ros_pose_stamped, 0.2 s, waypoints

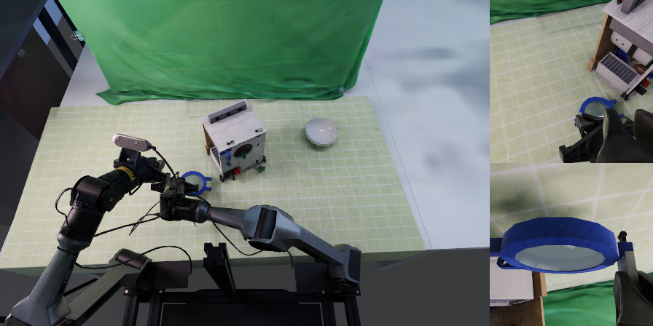R 273 219 83, 68 17 -71, -5 98 19, 7. L 227 222 285, 68 -24 -69, -30 -95 3, 18. Camera -136 -10 934, 49 0 -87, 1 -100 0
right_pose: {position: {x: 0.2728, y: 0.2186, z: 0.0830}, orientation: {x: 0.010, y: 0.926, z: 0.097, w: 0.366}}
right_gripper: {position: 0.0068}
left_pose: {position: {x: 0.2269, y: 0.2223, z: 0.2853}, orientation: {x: 0.909, y: -0.133, z: 0.387, w: 0.074}}
left_gripper: {position: 0.0177}

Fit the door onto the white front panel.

right_pose: {position: {x: 0.2552, y: 0.2021, z: 0.1063}, orientation: {x: 0.107, y: 0.924, z: 0.141, w: 0.340}}
right_gripper: {position: 0.0000}
left_pose: {position: {x: 0.2270, y: 0.2223, z: 0.2851}, orientation: {x: 0.910, y: -0.133, z: 0.387, w: 0.074}}
left_gripper: {position: 0.0175}
